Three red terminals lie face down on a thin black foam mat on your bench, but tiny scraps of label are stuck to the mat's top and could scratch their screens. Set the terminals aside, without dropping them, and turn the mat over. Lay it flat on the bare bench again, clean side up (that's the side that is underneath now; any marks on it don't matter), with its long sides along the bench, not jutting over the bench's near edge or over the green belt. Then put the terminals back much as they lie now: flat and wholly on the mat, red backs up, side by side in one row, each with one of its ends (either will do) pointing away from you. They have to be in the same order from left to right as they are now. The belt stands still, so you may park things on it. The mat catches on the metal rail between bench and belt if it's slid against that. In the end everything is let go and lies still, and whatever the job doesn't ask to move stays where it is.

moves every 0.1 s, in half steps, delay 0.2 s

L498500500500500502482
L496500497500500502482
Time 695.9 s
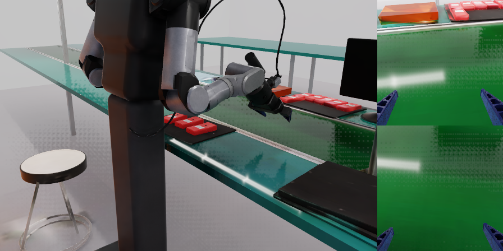C519 R587598564557561555571499429104e497559486 L521593657585526546547502412103e406557591

L474502489493504517489
L452506483486508532500
L445496481485510534500
L445496477485510534500
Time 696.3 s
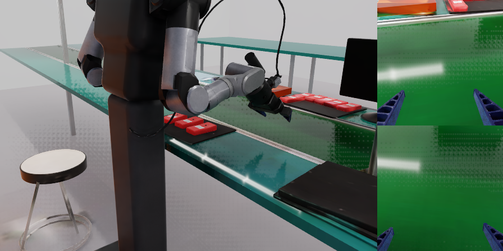C519 R587598564557561555571499429104e497559486 L518595655583535543545502411086e404556593

L446498475485508534500
L446498473485506534500
L447500469483504533500
L450500466483502533500e500488543
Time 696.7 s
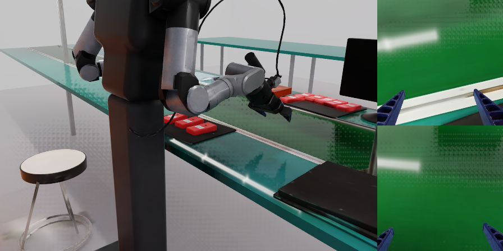C519 R587598564557561555571499429104e497559486 L506595650573560532539502408086e396551601

L453502460483498533500
L454506452483494533500
L460508443484490530500
L462510442484488528500
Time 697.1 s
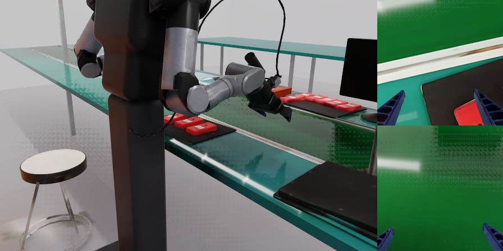C519 R587598564557561555571499429104e497559486 L494597642554581523540500408086e397549608

L479506459490494518500
L487506463493490515500
L482512456491484517500
L483512452489488514500e523506508
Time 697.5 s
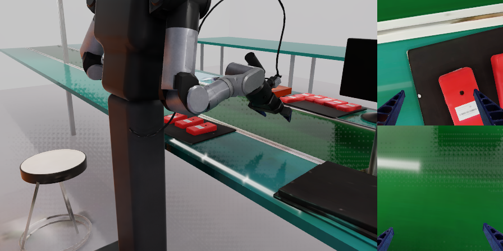C519 R587598564557561555571499429104e497559486 L487599633537591519548499412086e403552609

L491506474494494509500e508496522
L494504480498496508500
L492506478497492507500
L490506476495492507500
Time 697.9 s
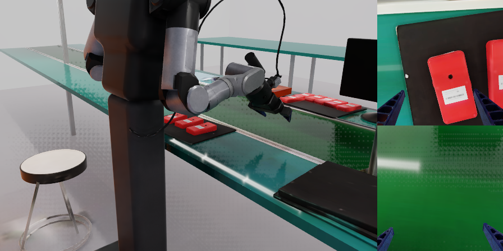C519 R587598564557561555571499429104e497559486 L484601625527595517555499416086e407553610

L493504482497494507500e508496520
L495504483497496506500e506492530
L494504487499498506500
L492504486499496506500
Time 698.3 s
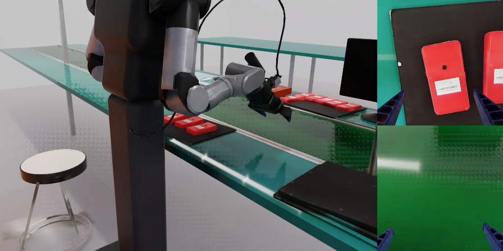C519 R587598564557561555571499429104e497559486 L483602621522596515560499420086e409554610

L494504487497496506500
L496504489e505490527
L499502494e501488529
hold
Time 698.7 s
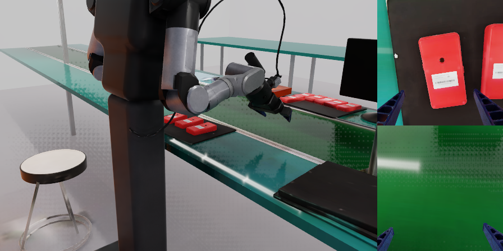C519 R587598564557561555571499429104e497559486 L481602619518597514562500422086e410554612

hold
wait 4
L502506500500494500500
L504512501500492500500
L506514499500492500500
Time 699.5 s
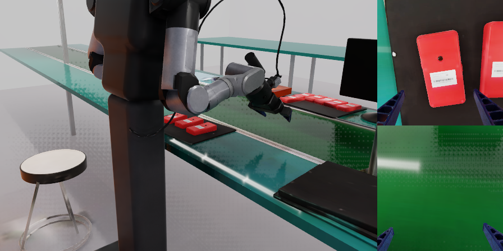C519 R587598564557561555571499429104e497559486 L481603618518597514562500422086e410552615

L504514499500492500500e506492522
L506514499500492500500e506488530
L504514503502492502500
L504514501500494502500
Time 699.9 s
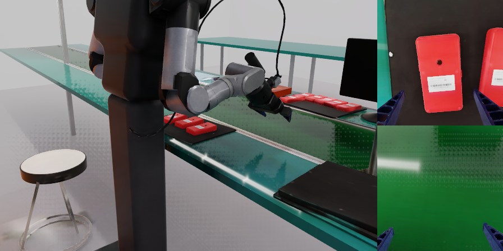C519 R587598564557561555571499429104e497559486 L482605618517597515567500426086e411552616

L504514499500496500500
L506514501500496500500e502492519
L504516499498494500500e504488523
L503514505
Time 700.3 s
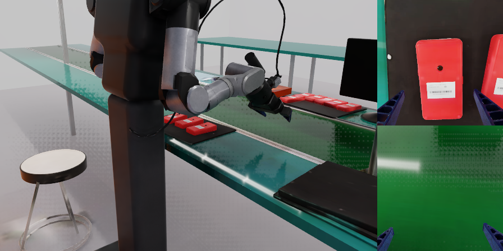C519 R587598564557561555571499429104e497559486 L483608618516597516570500429086e412552617

L502514500500496502500
L502514502
L502514500e503492517
L502516502e500488520
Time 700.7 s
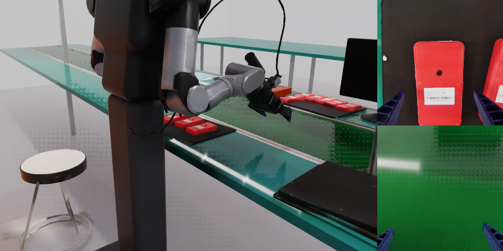C519 R587598564557561555571499429104e497559486 L484611619515597516573500431086e413551620

L501516504
L502514502
L502514502
L502508500
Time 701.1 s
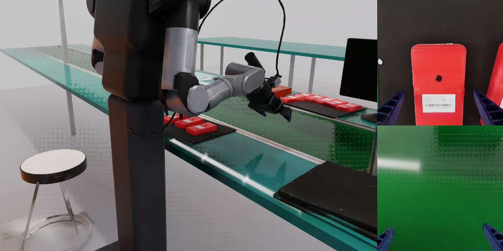C519 R587598564557561555571499429104e497559486 L485614619515598516573500432086e413550622

Le500494510
Le500494510
hold
hold
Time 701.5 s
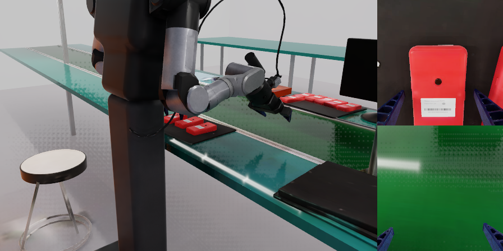C519 R587598564557561555571499429104e497559486 L485615619515598516573500432086e414549623

hold
L498502500500500500460
L500502500500500500460
L498500500500500500460
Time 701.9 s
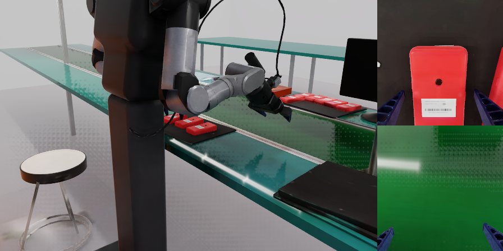C519 R587598564557561555571499429104e497559486 L485615619515597516573500432080e414549623

L498500500500500500460
L498500500500500500460
L498500500500500500460
L502470502
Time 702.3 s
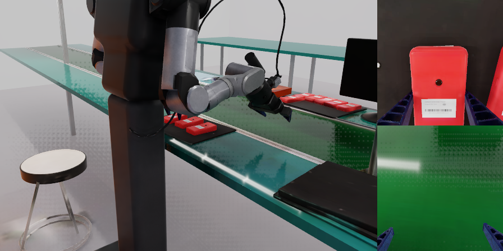C519 R587598564557561555571499429104e497559486 L485615620515597516573500432061e414549624

L503438507
L526442534500504498490
L540466555502506498490e531470553
L537478560502504498490e530464555
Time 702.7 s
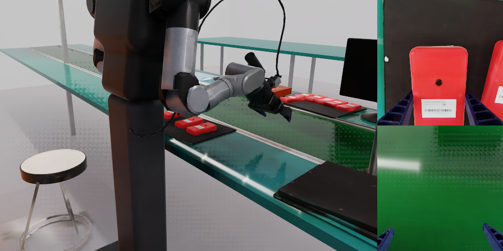C519 R587598564557561555571499429104e497559486 L485609620515598515572500431061e415548626

L539488561502504498490
L541496563500506498490
L544498568502506498490
L526498544e521474528
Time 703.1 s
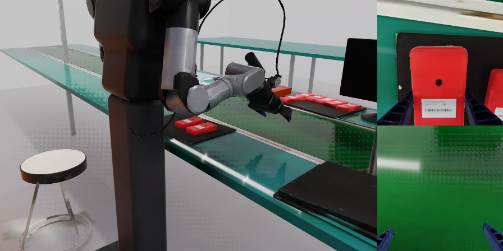C519 R587598564557561555571499429104e497559486 L493605631516598515569500427061e421543634

L527498542500502500490e523472531
L534500554500506500490
L544496568502504498490
L527496542
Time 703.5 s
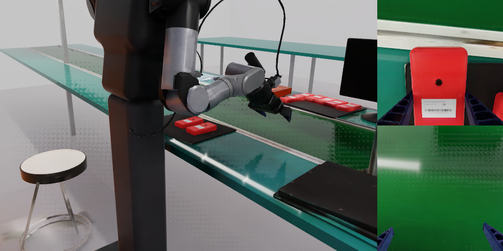C519 R587598564557561555571499429104e497559486 L499606641516598514566500425061e425538639

L529496540500502500490
L537500550498506500490
L544496566500504498490
L527496542
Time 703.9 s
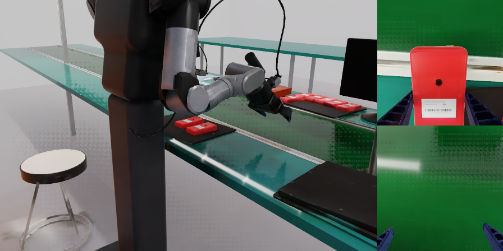C519 R587598564557561555571499429104e497559486 L505606650517598514563500423061e431536642

L529496540500502498490
L537500550500506500490
L543496563500504500490
L527496538
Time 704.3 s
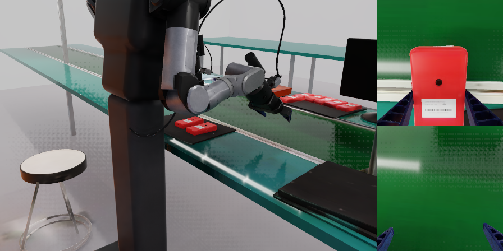C519 R587598564557561555571499429104e497559486 L511606660517598513561500421061e437533643

L519514528500500498490
L520528524
L517528526500502500490
L514520521
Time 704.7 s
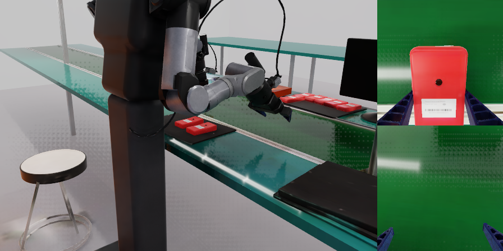C519 R587598564557561555571499429104e497559486 L517608668518597513559500419061e444531643

L513516517
L510512512
L507512505
L506512503
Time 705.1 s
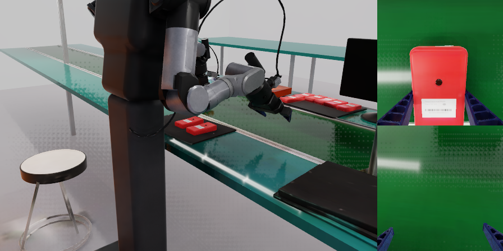C519 R587598564557561555571499429104e497559486 L519612672518597513558500419061e449531642

L504512501
L504512501
L502512500
L502506500
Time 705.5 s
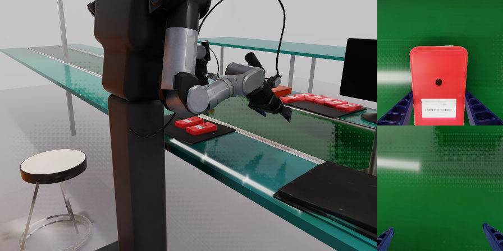C519 R587598564557561555571499429104e497559486 L520615673518597513559500419061e451532641

hold
hold
hold
L502500500500502500525
L502498500500502500525
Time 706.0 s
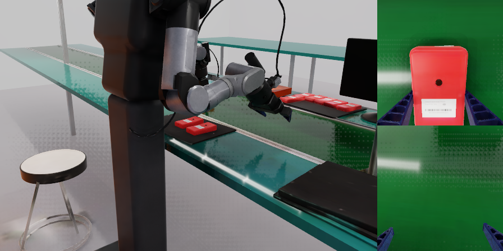C519 R587598564557561555571499429104e497559486 L520616673518597513559500419061e451532640

L502494500500500500521
L500492498
L499454494
L496418489
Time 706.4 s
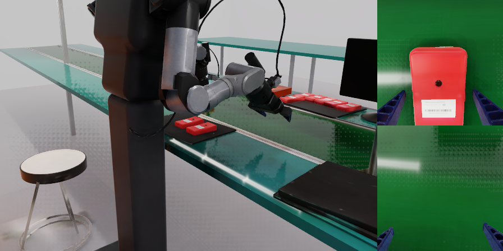C519 R587598564557561555571499429104e497559486 L520616673519597513558500418084e451532641

L492438466
L487474439
L478496424
L484496454
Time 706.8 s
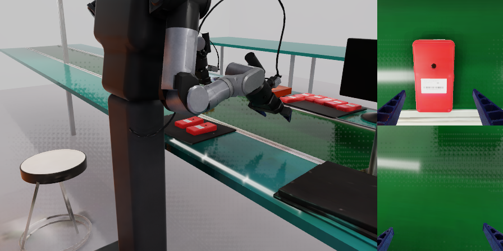C519 R587598564557561555571499429104e497559486 L519604668519597513559500419084e446530644

L484500454
L479502441
L476506424500500502500
L484504448
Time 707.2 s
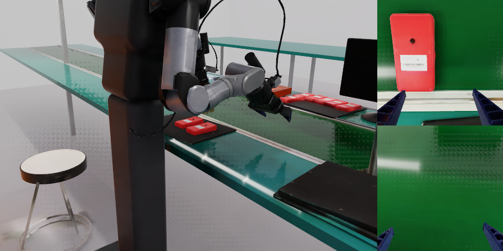C519 R587598564557561555571499429104e497559486 L516604657519597513559500419084e441533643

L484504448
L479504439
L476506424
L484504446
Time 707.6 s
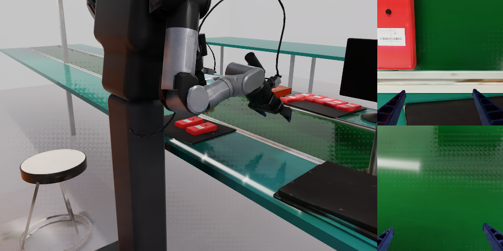C519 R587598564557561555571499429104e497559486 L513604646518597514559500419084e438536641

L484504448500500500500
L480502437
L476504422e497506495
L484504448e501496504
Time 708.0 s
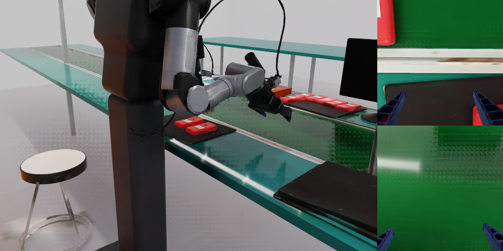C519 R587598564557561555571499429104e497559486 L509605634519597514560500420084e436539638

L483502452500500502500
L483500440
L480504427
L482504448e508498500
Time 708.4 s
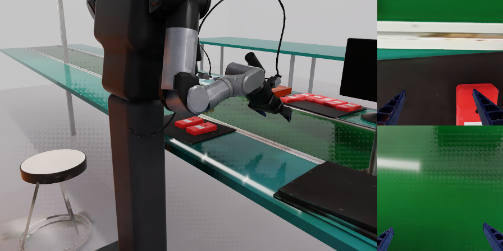C519 R587598564557561555571499429104e497559486 L506606622518597514560500420084e436541637

L484502456e511492508
L488498465
L488500465
L489502471
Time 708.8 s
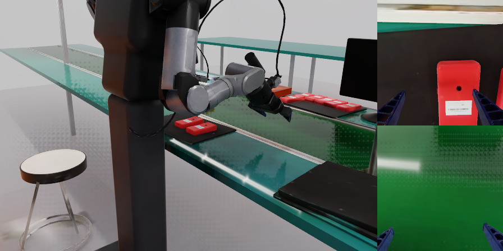C519 R587598564557561555571499429104e497559486 L503606611518597514560500420084e437542636

L490502476e515490509
L492502480e518484514
L496498487
L495500485
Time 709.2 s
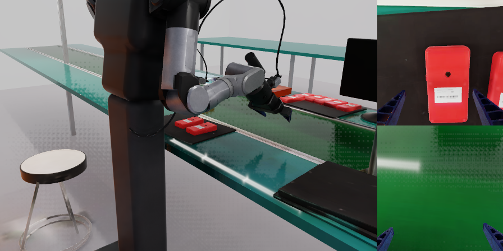C519 R587598564557561555571499429104e497559486 L501607606518598513561500420084e439542635

L495500485
L493500484e518484512
L494500489e519478518
hold
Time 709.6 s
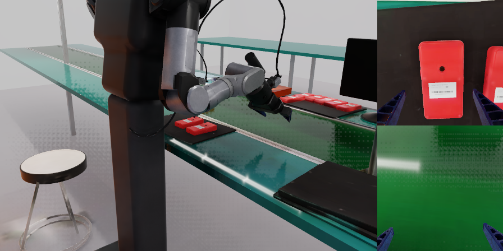C519 R587598564557561555571499429104e497559486 L500607602518598513560500420084e440541635

hold
hold
hold
L502506502500498500500
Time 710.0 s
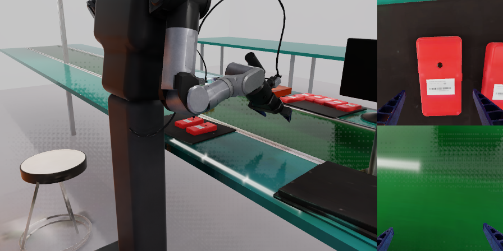C519 R587598564557561555571499429104e497559486 L500607602518597514560500420084e442539637

L502512502
L502514500500496500500
L502516498e511490506
L502516500e515486509
L503514507502498500500
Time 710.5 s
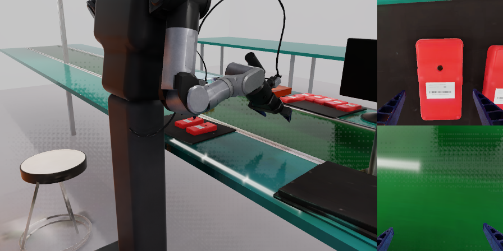C519 R587598564557561555571499429104e497559486 L501609602518597514562500421084e443539637

L502510502
L502510500
L502512500
L502516500e507492505
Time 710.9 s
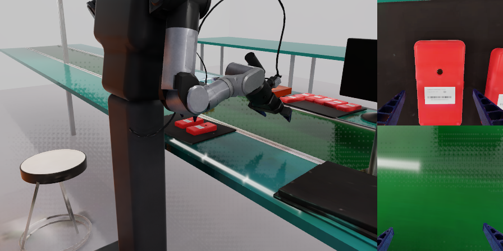C519 R587598564557561555571499429104e497559486 L501611602518597514562500422084e444538638

L502516500e509492506
L503514507
L501514504
L500510502
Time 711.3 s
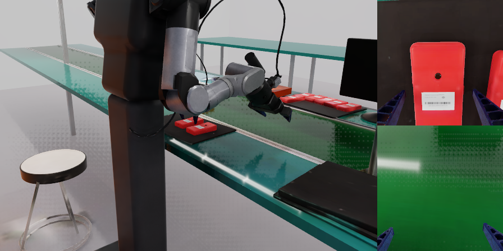C519 R587598564557561555571499429104e497559486 L502614602518597514562500422084e445537638

L498504500
hold
hold
hold
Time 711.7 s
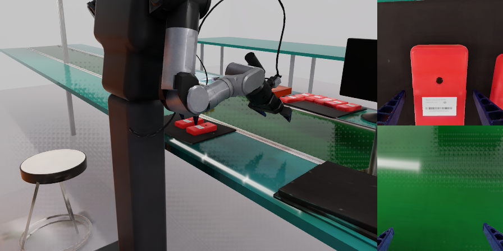C519 R587598564557561555571499429104e497559486 L502615603518597514563500422084e445537638

L500502500500500500460
L500502500500500500460
L500500500500500500460
L500500500500500500460
L500500500500500500460
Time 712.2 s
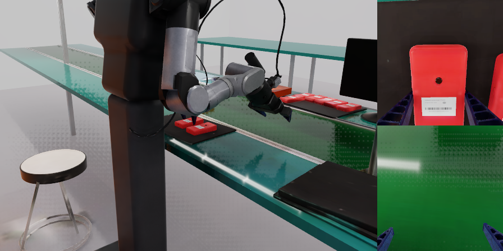C519 R587598564557561555571499429104e497559486 L502615603518597514563500422061e445537638

L498500500500500500460
L501472504
L503442507
L526442532
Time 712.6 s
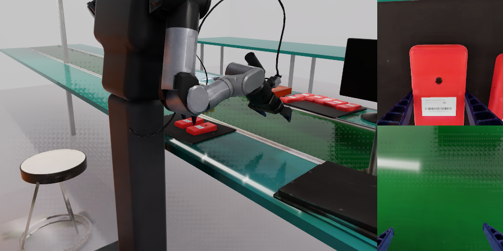C519 R587598564557561555571499429104e497559486 L501615603517598514562500422061e445537639

L539462550500502498490
L537476552
L539488552
L540496557500502498490
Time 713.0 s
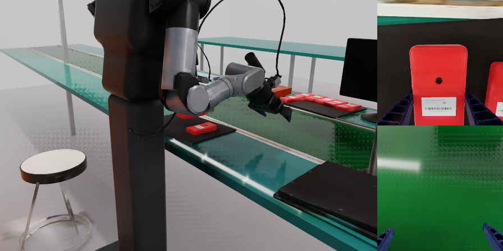C519 R587598564557561555571499429104e497559486 L505606609517598514561500421061e446532642

L542496567e510474514
L542498565
L544498566
L543496563502500500490
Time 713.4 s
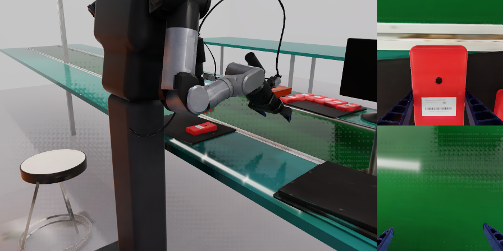C519 R587598564557561555571499429104e497559486 L512605620517598513560500420061e447528645

L543496563
L547496564500500498490
L543498563
L543496563500500498490
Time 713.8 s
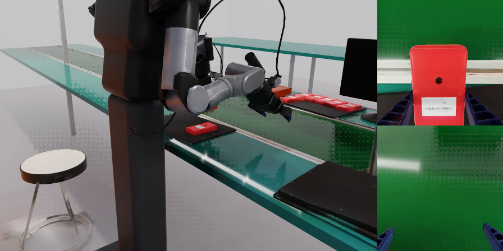C519 R587598564557561555571499429104e497559486 L520606632517598513559501419061e451524646

L543498561
L543496561
L527496538
L519512526500500498490
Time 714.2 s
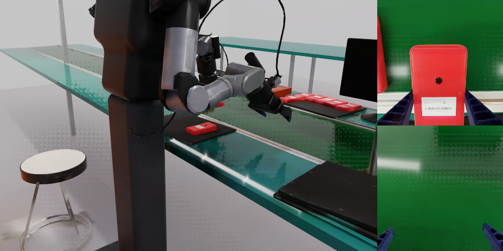C519 R587598564557561555571499429104e497559486 L528606644518598513558500419061e455523645

L517526520
L514528523
L513522519
L511516514
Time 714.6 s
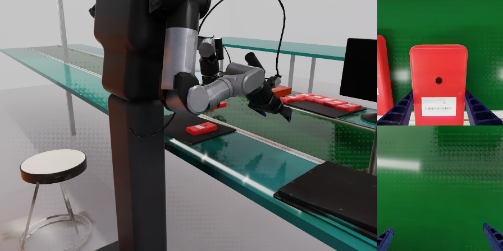C519 R587598564557561555571499429104e497559486 L532609650518597513558500418061e459523643

L510512512
L507506507
L506506503
L504510501
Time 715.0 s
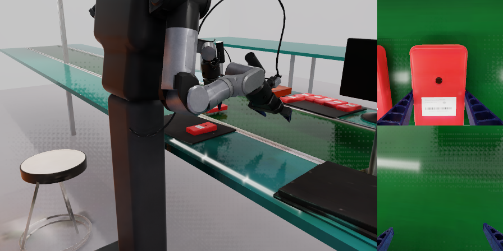C519 R587598564557561555571499429104e497559486 L534613653518597513558500419061e461524641

L502514500
L500514500
L500510500
L502504500
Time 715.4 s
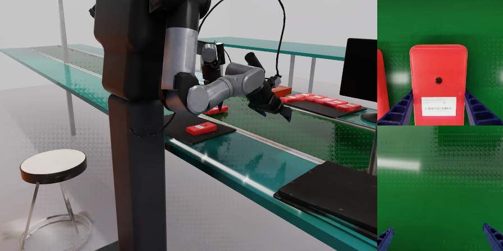C519 R587598564557561555571499429104e497559486 L534615653519597513558500419061e462525640

hold
hold
hold
L502500502500500500525
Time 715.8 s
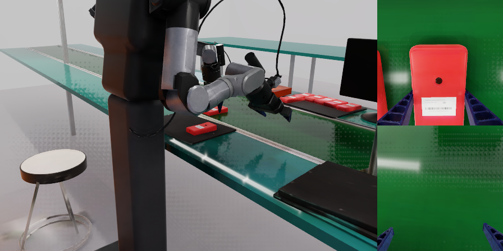C519 R587598564557561555571499429104e497559486 L534616653518597513558500419061e462525639

L502500502500500500525
L502492500500500500522
L502484498500500500505
L500448492
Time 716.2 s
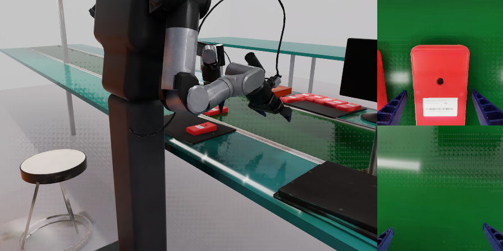C519 R587598564557561555571499429104e497559486 L534616653518597513558500419082e462525640

L497416485
L495438460
L487476439
L478498424
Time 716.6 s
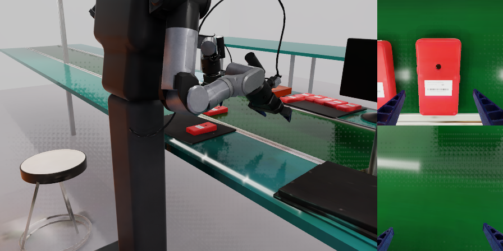C519 R587598564557561555571499429104e497559486 L533606651518597513559500419085e460522643

L483500452
L483502452
L478502443
L475504428
